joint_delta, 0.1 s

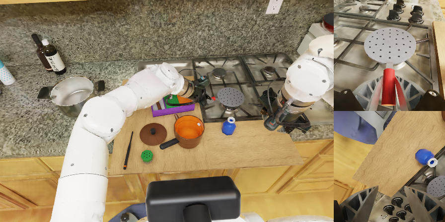R joints 99 -53 -85 -119 35 -13 68, 344 -309 210, 23 -14 -96, 78 62 10, 43. L joints -7 -89 34 -44 -95 15 -39, 601 -178 61, 20 -73 -65, -96 -27 0, 17. Camera -21 27 722, 65 -1 -76, -4 -100 -3

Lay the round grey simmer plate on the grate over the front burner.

R500500500500500500500499 L510496504507504493502483
